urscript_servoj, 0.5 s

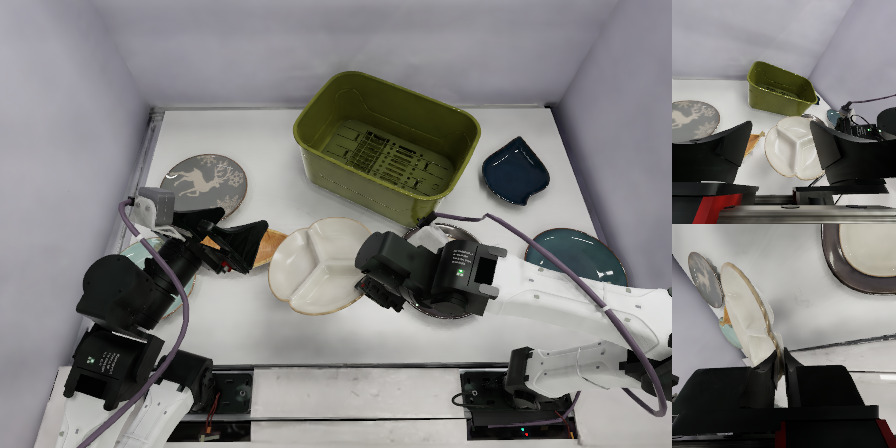R joints 68 76 66 -51 22 99, 155 -11 177, 50 27 -82, -46 -72 -52, 7. L joints -15 21 38 -14 13 -22, 209 194 317, 87 -49 3, -47 -80 37, 94. Camera -108 43 854, 49 0 -87, -1 -100 0
servoj([1.1824, 1.3213, 1.1456, -0.8894, 0.3781, 1.7276]) # right
rq_move(236) # right
servoj([-0.2628, 0.3631, 0.6562, -0.2470, 0.2323, -0.3791]) # left
rq_move(0) # left

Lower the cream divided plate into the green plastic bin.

servoj([1.0307, 1.3212, 1.3780, -0.9055, 0.2606, 1.5799]) # right
rq_move(255) # right
servoj([-0.2487, 0.3593, 0.6444, -0.2394, 0.2737, -0.3603]) # left
